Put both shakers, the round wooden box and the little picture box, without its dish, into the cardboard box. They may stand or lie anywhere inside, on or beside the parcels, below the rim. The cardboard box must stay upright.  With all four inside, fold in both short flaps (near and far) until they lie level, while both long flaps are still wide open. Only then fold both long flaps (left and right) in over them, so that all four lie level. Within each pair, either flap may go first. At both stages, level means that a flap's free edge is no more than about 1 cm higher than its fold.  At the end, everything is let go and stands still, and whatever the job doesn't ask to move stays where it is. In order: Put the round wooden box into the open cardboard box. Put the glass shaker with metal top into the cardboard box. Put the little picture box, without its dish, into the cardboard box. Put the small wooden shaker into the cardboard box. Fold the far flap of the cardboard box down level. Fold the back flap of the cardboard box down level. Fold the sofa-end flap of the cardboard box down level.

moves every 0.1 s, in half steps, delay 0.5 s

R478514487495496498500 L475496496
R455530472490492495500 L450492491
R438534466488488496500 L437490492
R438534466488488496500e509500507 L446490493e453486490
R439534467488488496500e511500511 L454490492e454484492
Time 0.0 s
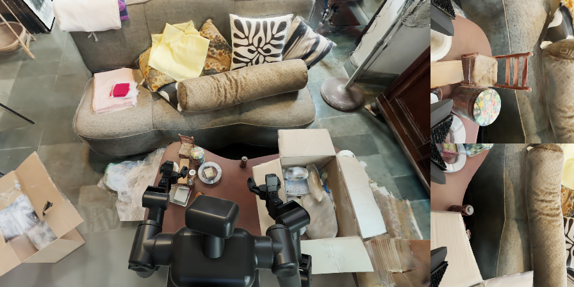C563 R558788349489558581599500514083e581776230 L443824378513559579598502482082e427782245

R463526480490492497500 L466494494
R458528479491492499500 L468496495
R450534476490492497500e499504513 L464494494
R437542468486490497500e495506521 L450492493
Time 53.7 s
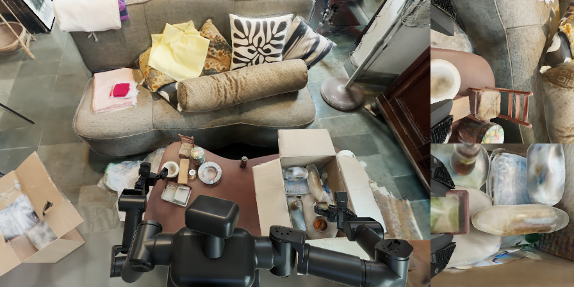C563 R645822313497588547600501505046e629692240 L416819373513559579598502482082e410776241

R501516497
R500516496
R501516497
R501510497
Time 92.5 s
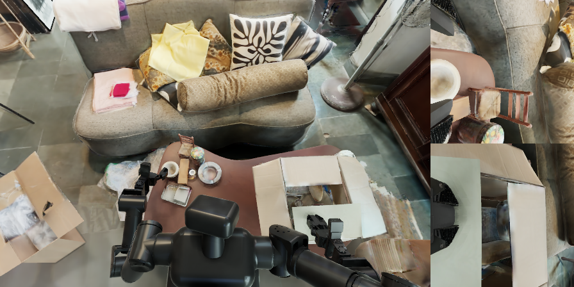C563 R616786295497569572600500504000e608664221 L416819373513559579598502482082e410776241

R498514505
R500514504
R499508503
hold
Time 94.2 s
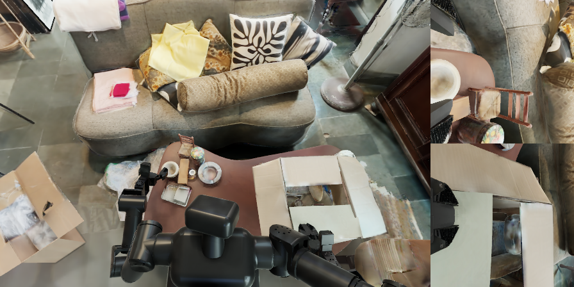C563 R605788283494568573600501507000e607667215 L416819373513559579598502482082e410776241

R466504449506496500500
R463508437506496500500
R477506455e492518478
R477522462503500501500e500532477
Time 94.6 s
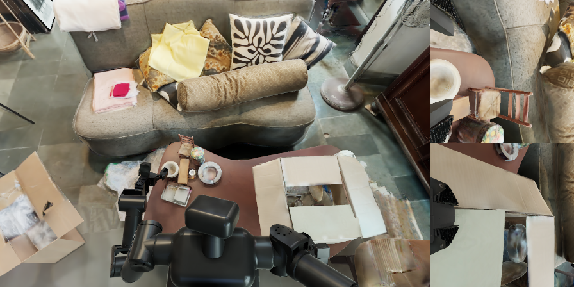C563 R598789273492565576599500511000e603669209 L416819373513559579598502482082e410776241

R468538461505496502500
R467548452505496502500
R480530469
R486540480504500500500
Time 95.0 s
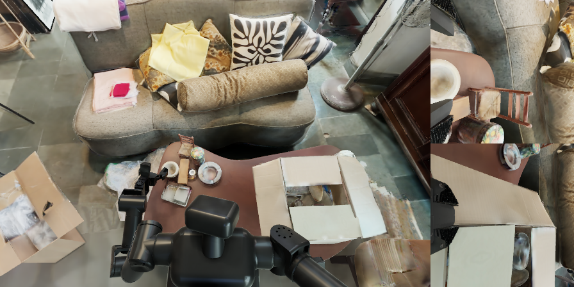C563 R592790263490562578599500513000e600674202 L416819373513559579598502482082e410776241

R483554483
R480568480504498500500
R486548486e467554463
R490550495503498501500e461556465
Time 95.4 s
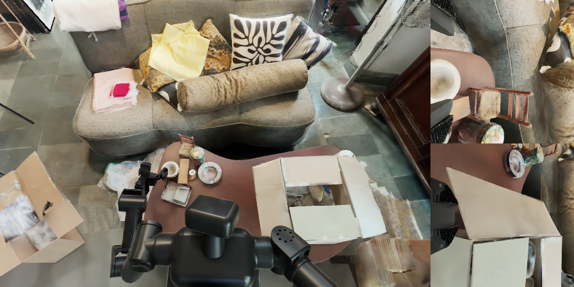C563 R586797255487560579599500516000e598683195 L416819373513559579598502482082e410776241

R489562500
R486572503504500500500
R487550500e459558475
R491542522e456546478
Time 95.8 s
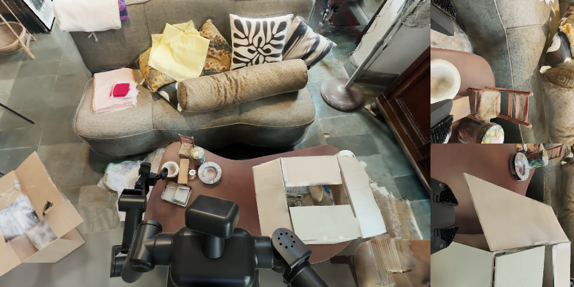C563 R582808251485558580598500518000e595695189 L416819373513559579598502482082e410776241

R497544544
R497540555
R493520562e478534493
R493508571e478522493
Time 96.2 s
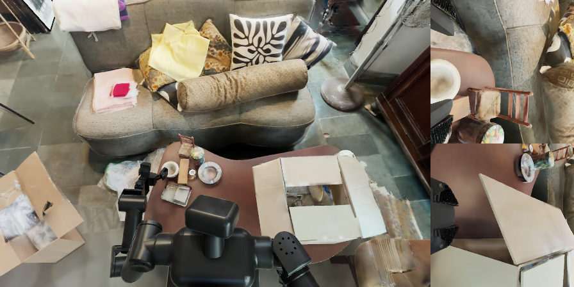C563 R579820251484556581598501519000e589706184 L416819373513559579598502482082e410776241

R488476571
R475456559
R457434527
R448420509
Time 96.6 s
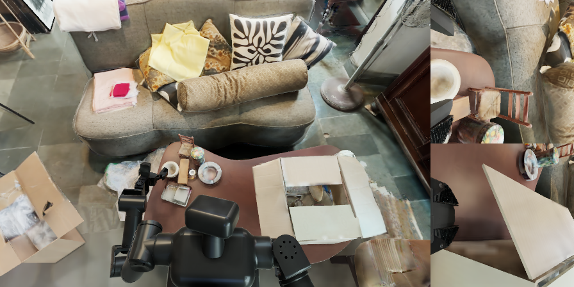C563 R578828259484557580598501519000e585714182 L416819373513559579598502482082e410776241

R452410499
R460406500
R478402500
R492398501e517390534
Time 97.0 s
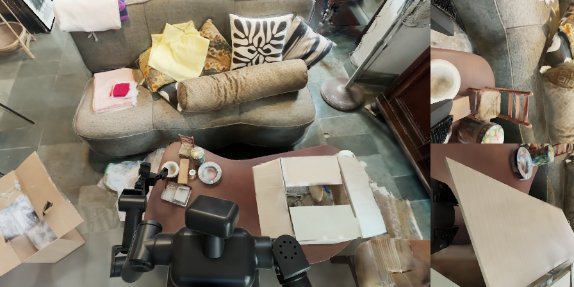C563 R573821270485556581598500518000e582710181 L416819373513559579598502482082e410776241

R514398503e533390549
R525402504
R548414501
R561422503
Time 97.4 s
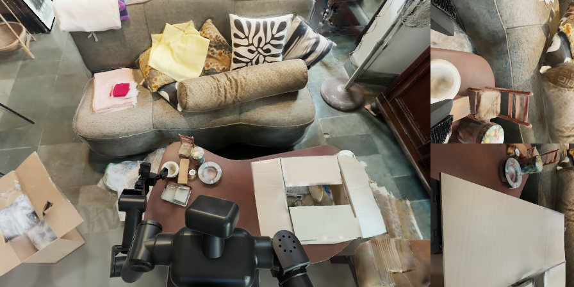C563 R566804269485557581598500518000e580693183 L416819373513559579598502482082e410776241

R567444503e537438563
R564462506497500499500e541456557
R555478503
R557482504497504499500
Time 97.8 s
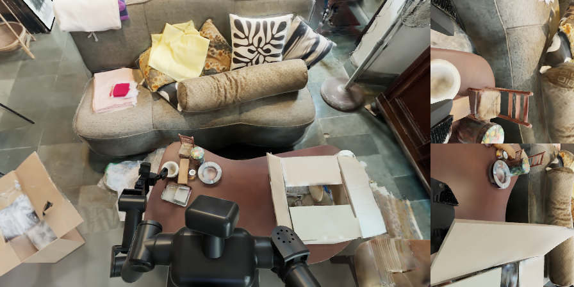C563 R571785270485556582598501517000e584674192 L416819373513559579598502482082e410776241

R567484507497506499500
R560488507
R559500510497502499500
R565512514495506498500
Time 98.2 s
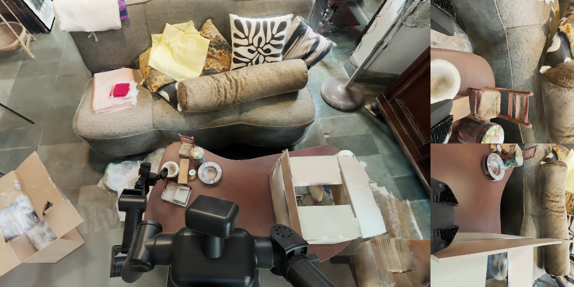C563 R584776271486557581599501516000e589663201 L416819373513559579598502482082e410776241

R558514512495504498500
R555522511496504500500e539514524
R561530514496504500500
R554526514497504499500
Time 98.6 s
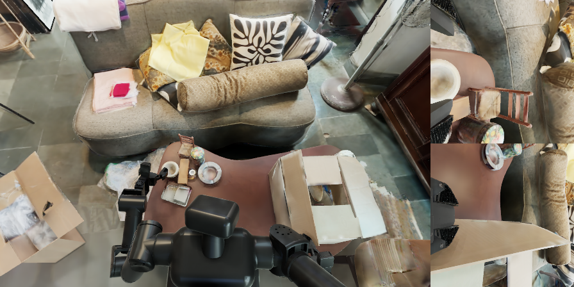C563 R597774272490558581599501512000e594661207 L416819373513559579598502482082e410776241

R554528514
R554532514497502499500
R550532513497502499500
R529516508
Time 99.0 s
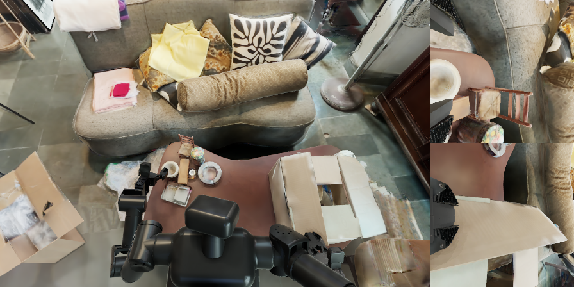C563 R609779275494561579600501507000e600663211 L416819373513559579598502482082e410776241

R526510505
R529510504
R529510504
R525508504
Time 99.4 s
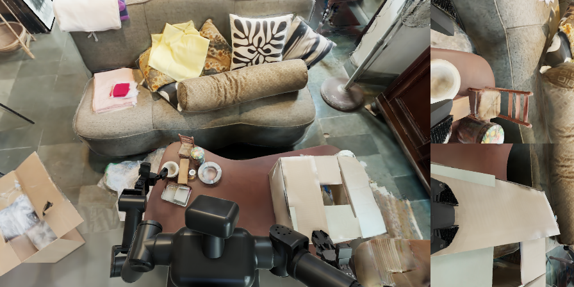C563 R620785277496562578600500505000e607668213 L416819373513559579598502482082e410776241

R521506505
R517504504
R513502506
R514502503
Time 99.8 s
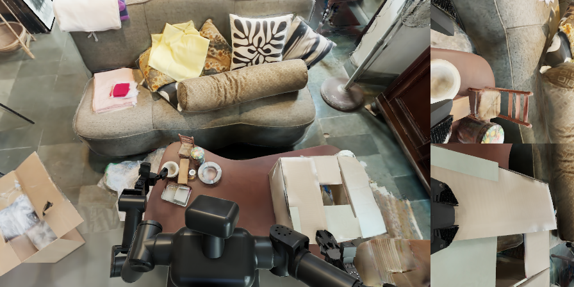C563 R625787278496562578600500505000e609671214 L416819373513559579598502482082e410776241

R514502503
R512502504
R506500504
R501498504
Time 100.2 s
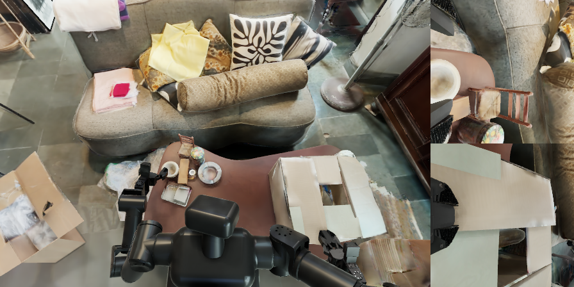C563 R628789278496562578600500505000e611673214 L416819373513559579598502482082e410776241

R501498504
R501498504
hold
hold
